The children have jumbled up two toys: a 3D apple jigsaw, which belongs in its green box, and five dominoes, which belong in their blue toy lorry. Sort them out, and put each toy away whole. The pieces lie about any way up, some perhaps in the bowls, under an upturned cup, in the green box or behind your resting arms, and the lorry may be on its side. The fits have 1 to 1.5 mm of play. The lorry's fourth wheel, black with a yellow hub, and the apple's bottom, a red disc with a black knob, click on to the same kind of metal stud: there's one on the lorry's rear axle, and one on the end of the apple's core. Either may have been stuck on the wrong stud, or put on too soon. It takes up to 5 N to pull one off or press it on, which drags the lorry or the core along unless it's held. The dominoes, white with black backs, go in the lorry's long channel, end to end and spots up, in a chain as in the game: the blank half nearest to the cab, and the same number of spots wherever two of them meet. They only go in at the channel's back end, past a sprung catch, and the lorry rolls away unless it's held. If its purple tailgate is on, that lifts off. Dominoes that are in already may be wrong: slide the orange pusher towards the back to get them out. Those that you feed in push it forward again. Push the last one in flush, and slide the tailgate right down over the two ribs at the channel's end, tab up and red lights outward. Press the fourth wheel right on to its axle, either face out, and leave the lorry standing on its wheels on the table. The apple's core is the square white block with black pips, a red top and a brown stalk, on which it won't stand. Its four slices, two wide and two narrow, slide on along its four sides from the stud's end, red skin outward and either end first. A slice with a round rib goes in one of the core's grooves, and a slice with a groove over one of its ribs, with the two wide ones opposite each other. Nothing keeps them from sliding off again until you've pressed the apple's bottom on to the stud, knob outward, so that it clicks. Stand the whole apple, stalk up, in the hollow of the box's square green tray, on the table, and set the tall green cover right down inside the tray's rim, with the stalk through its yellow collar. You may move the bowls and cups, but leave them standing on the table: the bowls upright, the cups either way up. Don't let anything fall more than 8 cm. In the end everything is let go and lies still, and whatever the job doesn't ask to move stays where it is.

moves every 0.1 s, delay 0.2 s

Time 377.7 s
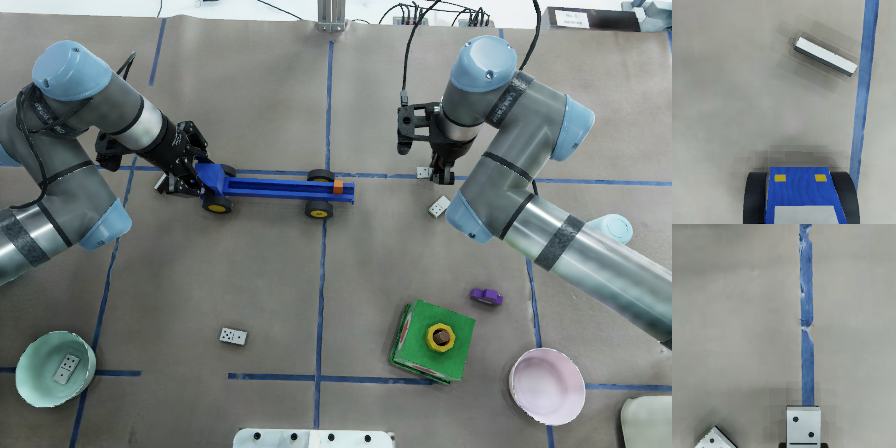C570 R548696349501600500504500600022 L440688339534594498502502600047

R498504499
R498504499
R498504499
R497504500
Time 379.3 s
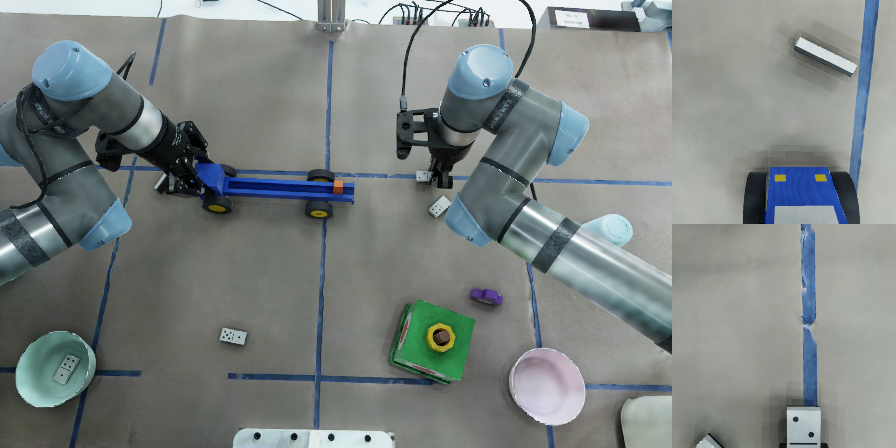C570 R548700349502600500504500600022 L440688339534594498502502600047

R497504500
R497504500
R497504499
R497503499
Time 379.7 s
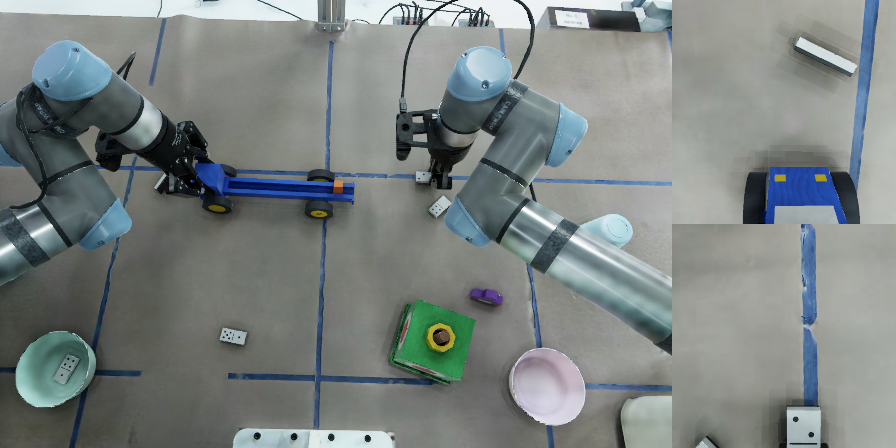C570 R548701349502600500504500600022 L440688339534594498502502600047

R498502499
R498502499
R498501499
R498501499
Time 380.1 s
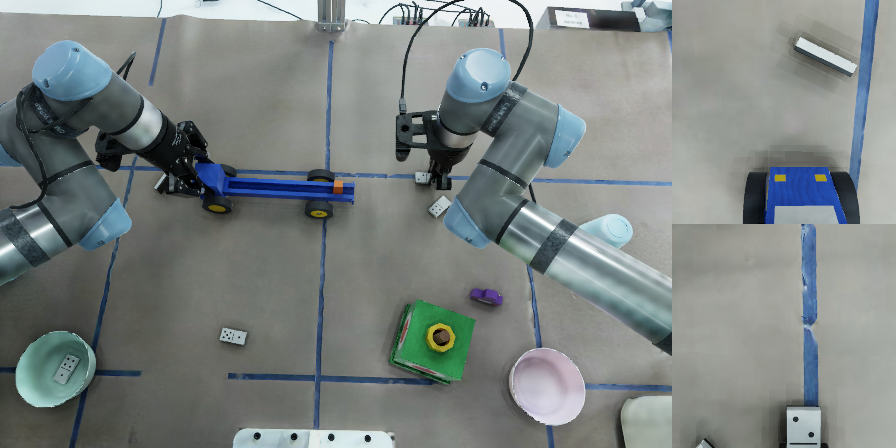C570 R548702349502600500504500600022 L440688339534594498502502600047

R498500500
hold
hold
hold
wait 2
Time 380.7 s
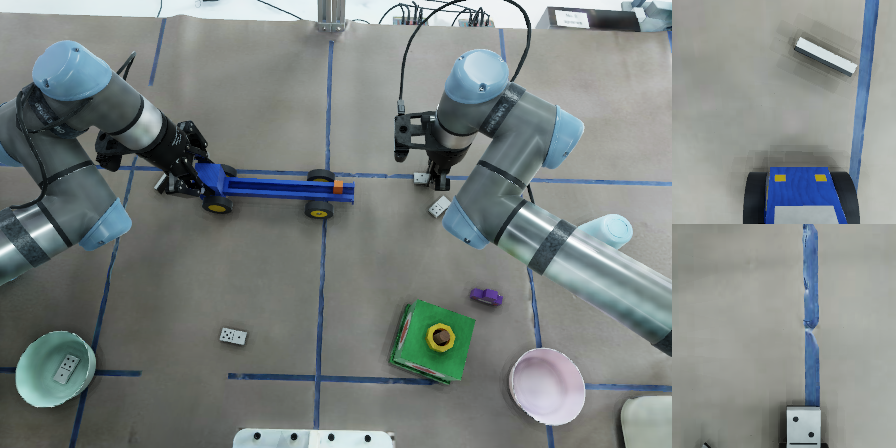C570 R547702349501600500504500600022 L440688339534594498502502600047

R501500500500500500514
R501500500500500500513
R501500500500500500513
R501500500500500500513
R501500500500500500510
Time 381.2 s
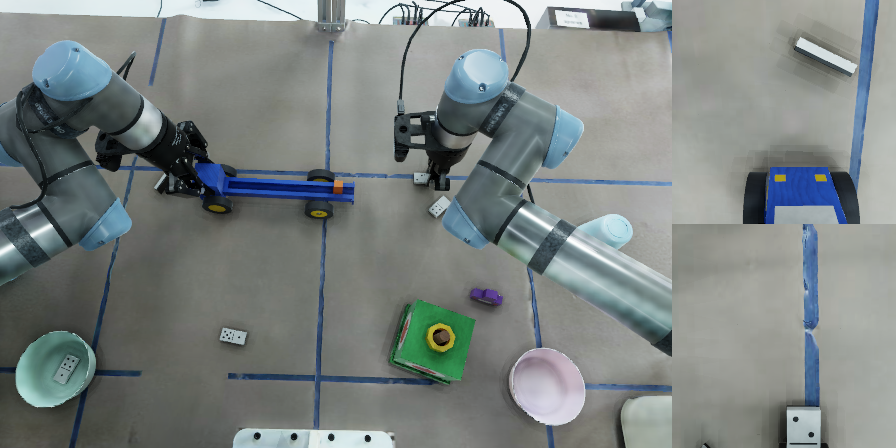C570 R547702349501600500504500600023 L440688339534594498502502600047

hold
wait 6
R499480500
R499460500
R500461500
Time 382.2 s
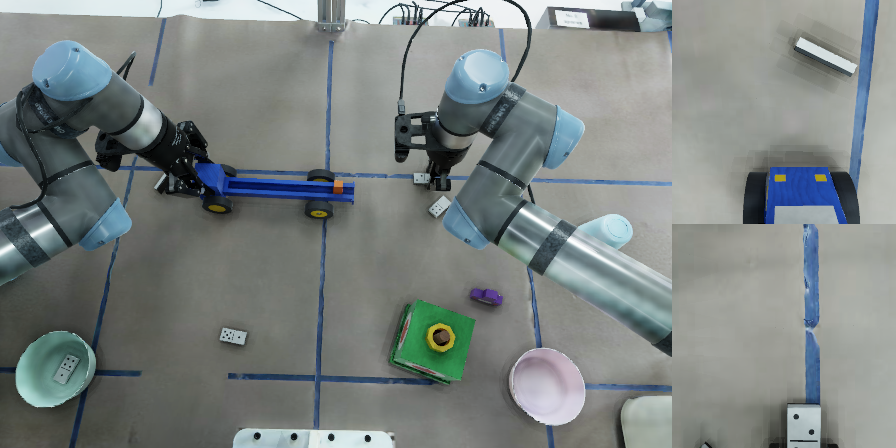C570 R547702349501600500503500600035 L440688339534594498502502600047

R500469500
R501481500
R501491500
R501496500
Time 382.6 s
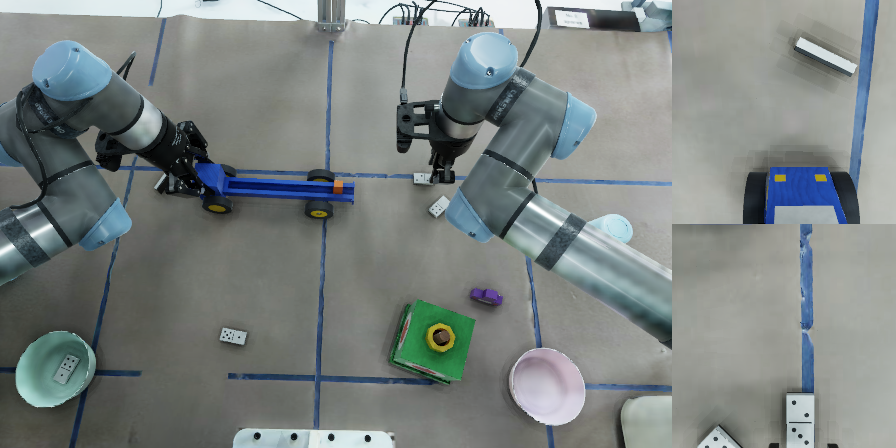C570 R547694349501600500503500600035 L440688339534594498502502600047

hold
hold
hold
hold
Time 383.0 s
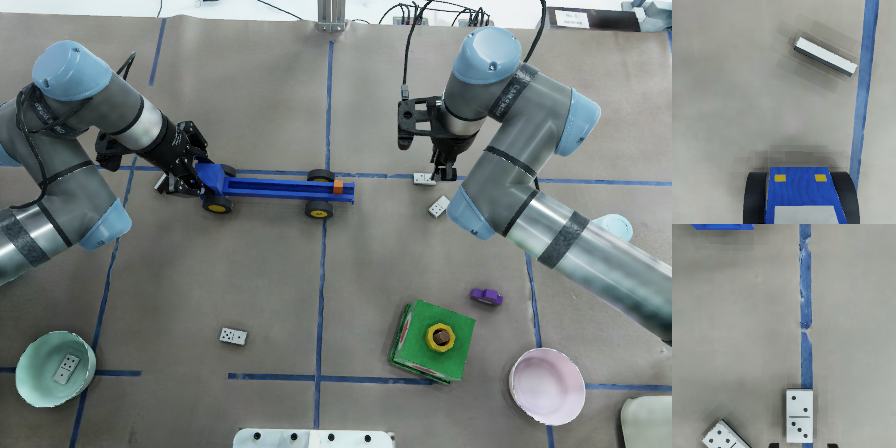C570 R547692349501600500503500600035 L440688339534594498502502600047

hold
L500500500500500500516
L500500500500500500516
L500500500500500500516
L500500500500500500516
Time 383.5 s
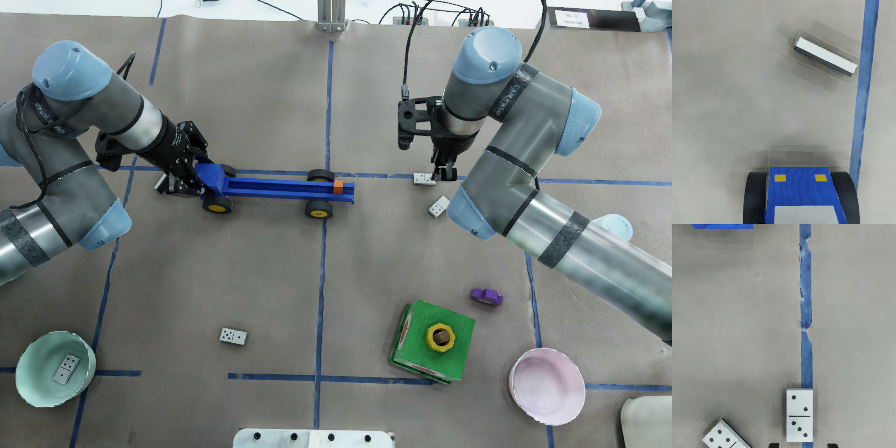C570 R547692349501600500503500600035 L440688339534594498502502600047

L500500500500500500515
hold
hold
hold
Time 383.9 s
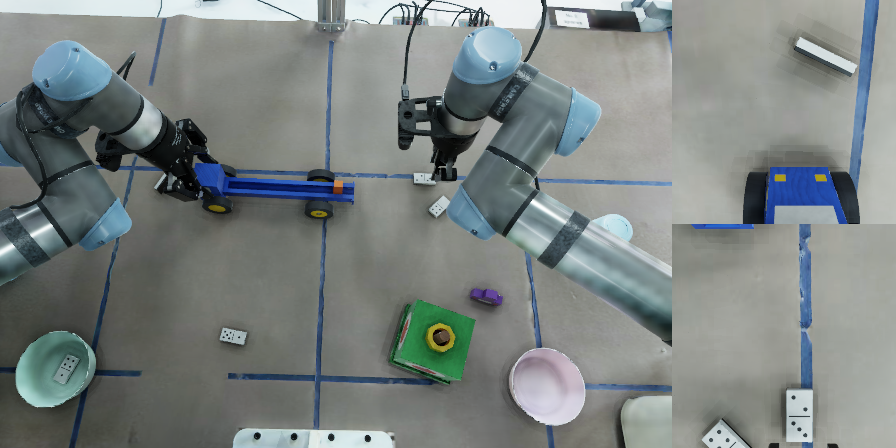C570 R547692349501600500504500600035 L440688339534594498502502600063

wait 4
L494485500
L488469500
L483455501
L479445501
L483456501
L488469500
L493482500
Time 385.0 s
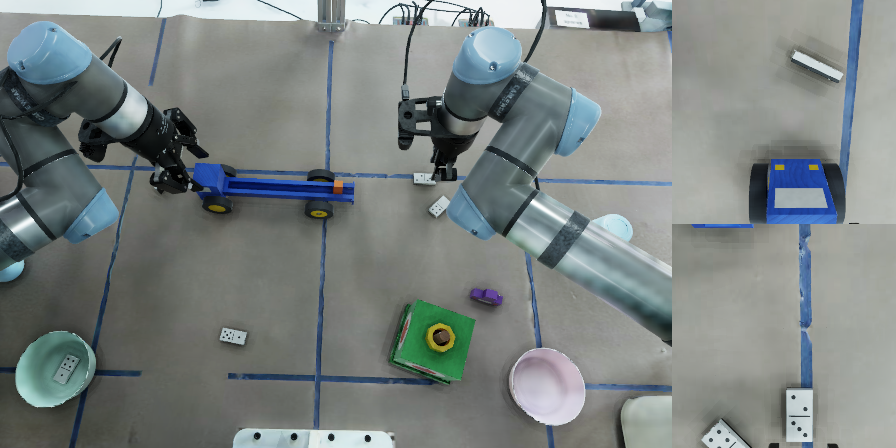C570 R547692349501600500504500600035 L437679340534594498502502600063

L496491500
L498495500
L499498500
hold
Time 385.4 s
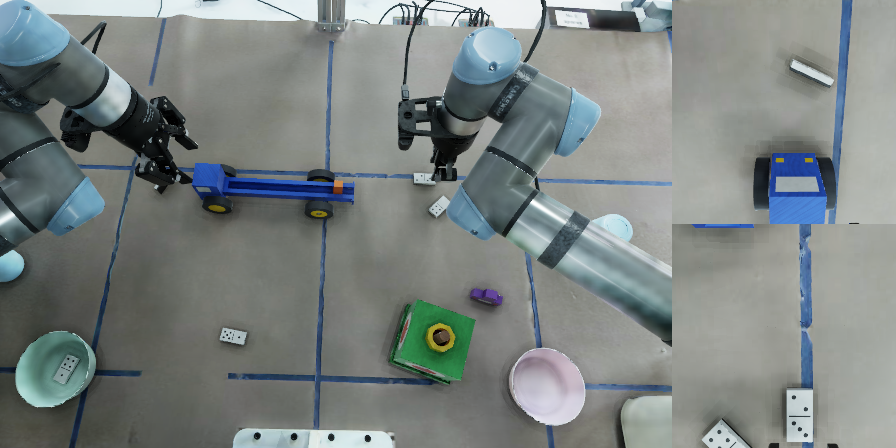C570 R547692349501600500504500600035 L435673340534594498502502600063

hold
hold
hold
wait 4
L498503501500502499500
